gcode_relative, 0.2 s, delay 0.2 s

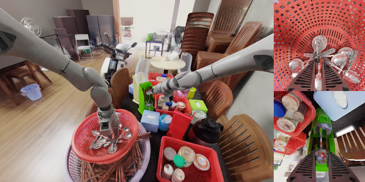R 745 -74 238, 63 41 -66, -55 83 -1, 41. L 424 165 146, 0 -4 -100, -14 99 -4, 20. Base. Camera 53 25 746, 81 1 -58, 1 -100 1

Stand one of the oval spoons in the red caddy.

T1 G91 G1 X1.9 Y0.8 Z-11.2 A0.0 B0.2 C0.0 S0.0
T2 G91 G1 X-1.0 Y0.3 Z0.0 A-0.1 B0.0 C0.1 S0.0
